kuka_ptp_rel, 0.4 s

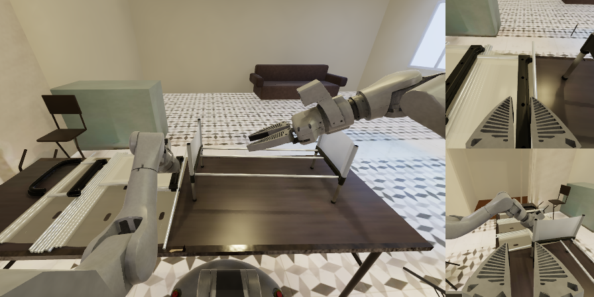R joints -59 -56 -2 -121 41 -52 68, 218 -63 355, 17 87 -45, 98 -20 0, 50. L joints 57 -6 -6 -93 16 76 -7, 468 266 63, 67 7 -74, 10 -100 -1, 35. Base. Camera -236 27 596, 87 0 -50, 0 -100 1

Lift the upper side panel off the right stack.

R: GRIP(49.7)
L: PTP_REL {A1 -0.26, A2 -0.25, A3 -0.67, A4 3.15, A5 -0.28, A6 -2.97, A7 0.45}
L: GRIP(34.5)
SET_base({forward 0.3, left 0.0, turn_left 0.00})
